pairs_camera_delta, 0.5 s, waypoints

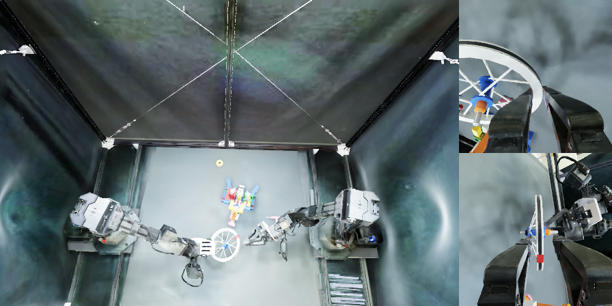R 69 360 1111, -85 53 5, -37 -52 -77, 21. L -81 383 1160, 39 29 88, -92 11 37, 10. Camera 1269, 3 -43 -90

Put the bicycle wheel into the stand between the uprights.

R: position x=-32 y=+21 z=+5 rotation rx=-0.5 ry=+0.2 rz=-0.6 grip=+1 | L: position x=-1 y=+0 z=+1 rotation rx=+0.0 ry=-0.1 rz=+0.0 grip=-10
